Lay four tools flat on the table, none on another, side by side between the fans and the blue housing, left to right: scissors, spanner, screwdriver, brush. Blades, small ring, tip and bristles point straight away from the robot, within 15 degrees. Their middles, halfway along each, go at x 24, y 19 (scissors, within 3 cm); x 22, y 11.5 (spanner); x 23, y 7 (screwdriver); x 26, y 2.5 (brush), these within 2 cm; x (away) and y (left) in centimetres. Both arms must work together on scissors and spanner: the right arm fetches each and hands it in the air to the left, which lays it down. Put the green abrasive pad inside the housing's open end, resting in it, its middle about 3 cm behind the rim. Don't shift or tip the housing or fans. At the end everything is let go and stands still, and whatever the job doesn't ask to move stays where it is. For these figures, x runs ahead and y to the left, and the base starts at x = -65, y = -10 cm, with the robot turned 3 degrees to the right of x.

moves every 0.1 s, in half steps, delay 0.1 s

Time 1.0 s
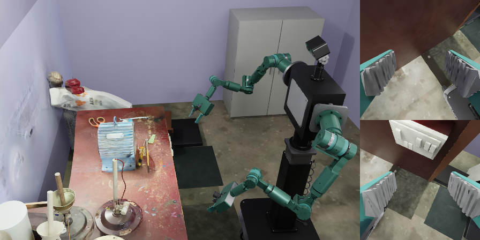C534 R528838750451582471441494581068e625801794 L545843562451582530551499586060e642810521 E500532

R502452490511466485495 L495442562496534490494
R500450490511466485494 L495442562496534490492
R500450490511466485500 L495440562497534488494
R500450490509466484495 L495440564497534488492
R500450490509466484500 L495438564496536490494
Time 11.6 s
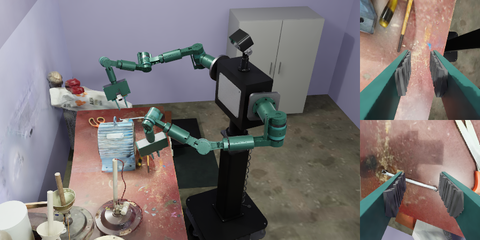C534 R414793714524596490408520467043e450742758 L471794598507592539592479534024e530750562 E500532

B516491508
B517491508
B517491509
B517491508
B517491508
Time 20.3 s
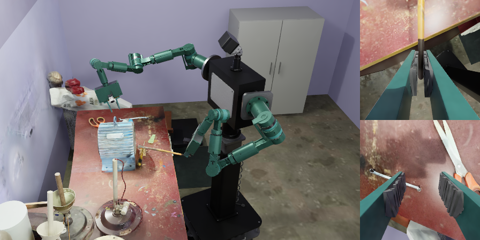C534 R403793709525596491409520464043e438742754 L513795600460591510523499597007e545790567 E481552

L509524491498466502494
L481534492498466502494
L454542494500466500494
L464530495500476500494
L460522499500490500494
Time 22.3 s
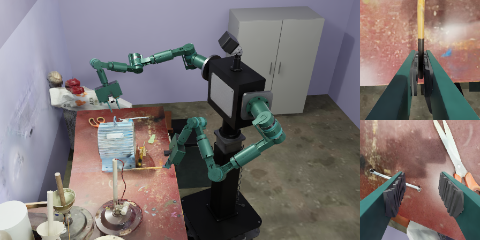C534 R403793709525596491409520463043e438742754 L486814599458591496492501600007e547790559 E481552

L492506499
L494504499
hold
hold
hold
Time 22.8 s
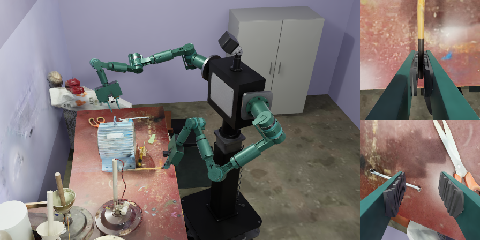C534 R403793709525596491409520463043e438742754 L485815599458591496491500600007e547790559 E481552

hold
L500512500
L502522502
L502528500
L500528500
L502522500
L502518500
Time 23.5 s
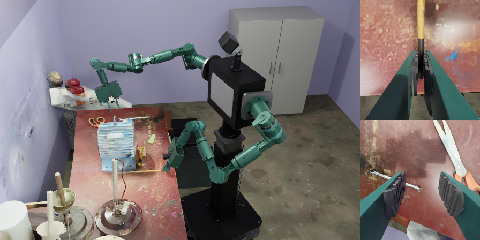C534 R403793709525596491409520463043e438742754 L485820600458591496492501600007e550792558 E481552

L500510500500498500514
L500504500500498500513
L500500500500500500508
hold
hold
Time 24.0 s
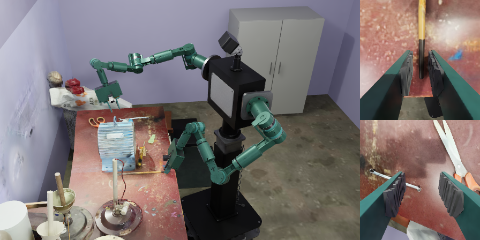C534 R403793709525596491409520463043e438742754 L485822599458591495491501600019e550792558 E481552

hold
L500480500
L500460500
L494462503496516500506
L489474507490530499506
L485480509488534499508
L483484509486534499506
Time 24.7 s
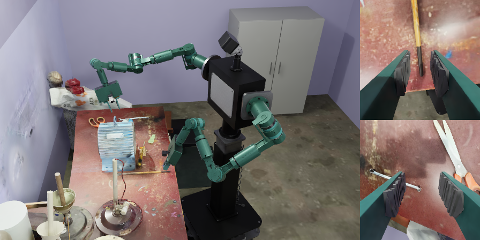C534 R403793709525596491409520463043e438742754 L483814601458591497509507599028e545787557 E481552

L481484508486534499508
L481484508488534497506
L481486508488534497500
L481486508488536499500
L481486508488536499500
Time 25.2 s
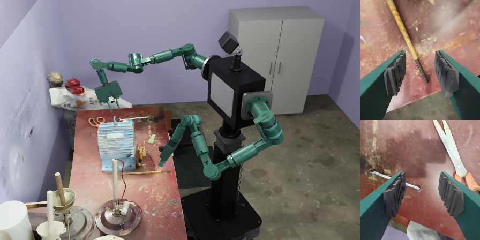C534 R403793709525596491409520463043e438742754 L478811603460591500541518589036e540780555 E481552

L479486508486534499500
L479486508486534499500
L481484508488534499500
L481484508488534499500
L481486508488534499500
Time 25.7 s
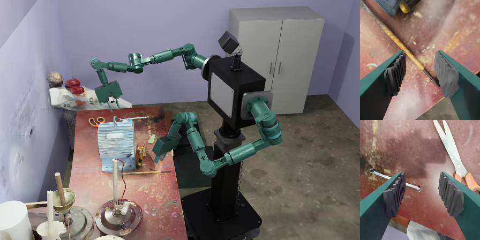C534 R403793709525596491409520463043e438742754 L474807606461592502567527569036e535772554 E481552

L479486508486534499500
L479486508486534499500
L481486508488534499500
L481486508488534497500
L481486508488534497500
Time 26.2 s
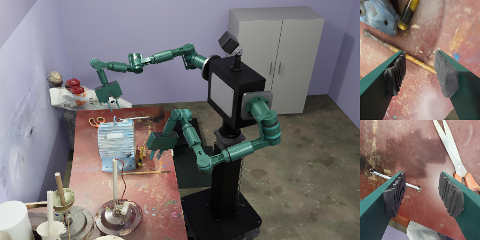C534 R403793709525596491409520463043e438742754 L468804607464593502586533540036e532765554 E481552

L481486510488534499500e487478513
L489492507492520499500e493490511
L498498502
L500500500
hold
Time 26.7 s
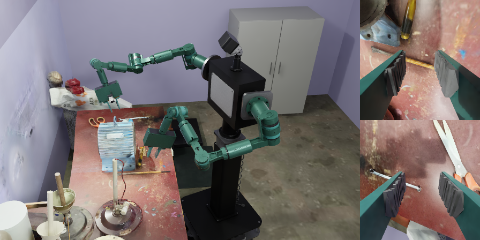C534 R403793709525596491409520463043e438742754 L466803609465593503591534524036e529760557 E481552

hold
L495506512498506500500e497496506
L481524538494520499500e490484523
L465542561488532499500e482470543
L454548564486536501500e481462555
L453538552488532503500e484466551
L465522531492520503500e491476535
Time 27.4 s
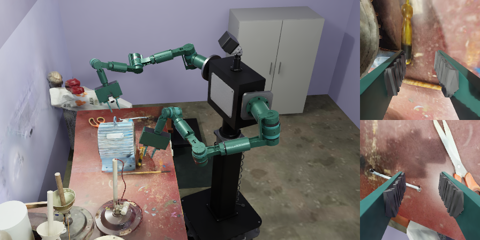C534 R403793709525596491409520463043e438742754 L457812621465594503594535496036e526755564 E481552

L485506513496508502500e497490516
L496500504
hold
hold
hold
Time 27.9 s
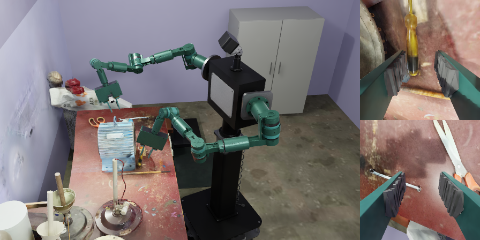C534 R403793709525596491409520463043e438742754 L455813623465594502593535492036e525753569 E481552

L490504499500498500500
L478508498500496500500
L478514500
L482518500500496500500
L488522501
L490526501
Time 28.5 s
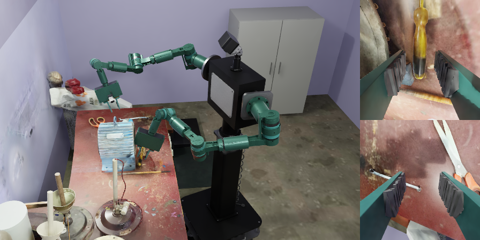C534 R403793709525596491409520463043e438742754 L450817623465594501593535495036e525753572 E481552

L492522501
L494518501
L496512500500500500491
L498508500500500500491
L498504500500500500468
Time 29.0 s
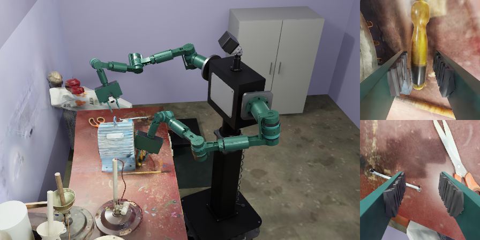C534 R403793709525596491409520463043e438742754 L449821623465594501593535495029e526754574 E481552

L500502502500500500471e499492494
L500500500500500500479e499492492
L500498500500502500479
L500500500500500500479
L508480501
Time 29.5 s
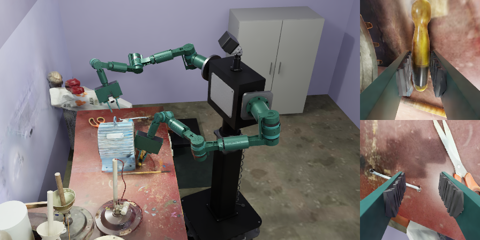C534 R403793709525596491409520463043e438742754 L449821623465593501593536495023e525753572 E481552

L516460499
L540446481500488500490
L562440461500476500490
L568442452498470500490
L566446451498466500490
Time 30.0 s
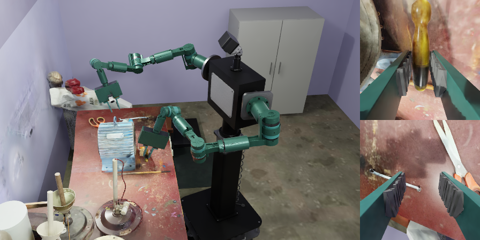C534 R403793709525596491409520463043e438742754 L461808617466594495593535510023e525750565 E481552

L562452453498466500490
L558456457498466500490
L558456459498466500490
L556458461498466500490
L553460462498466498490
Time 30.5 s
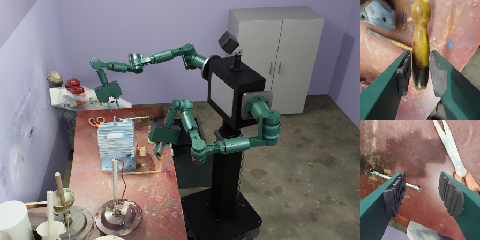C534 R403793709525596491409520463043e438742754 L477796606469594483585535539023e525748559 E481552

L553462464498466498490
L551462464498466500490
L549462464498466500490
L549464464498466498490
L549464466498466498490
